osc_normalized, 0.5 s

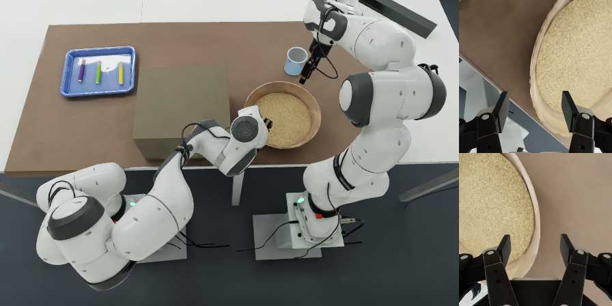R 459 -365 142, -34 25 -91, 73 -54 -42, 61. L 191 -170 142, 35 -25 -90, 73 -54 43, 60. Camera -266 -30 1092, 39 -2 -92, -3 -100 1

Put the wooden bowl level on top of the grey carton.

[-0.059, 0.055, -0.189, 0.000, 0.000, 0.000, -0.37, 0.074, -0.043, -0.193, 0.000, 0.000, 0.000, -0.37]
